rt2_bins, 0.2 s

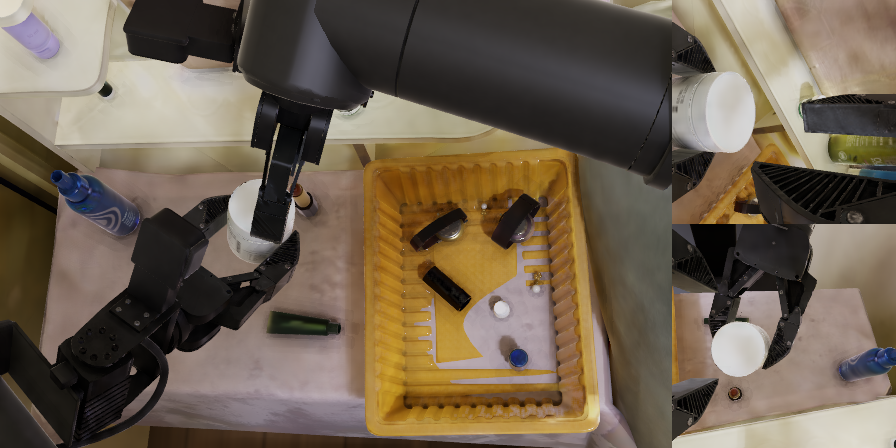R 384 4 184, -25 35 -90, 95 -8 -30, 78. L 379 42 103, 71 -33 -62, -53 -84 -15, 62. Camera 144 -202 866, 29 21 -93, 6 -98 -20

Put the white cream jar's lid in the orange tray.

0 129 132 129 130 129 129 67 124 128 126 130 130 128 142
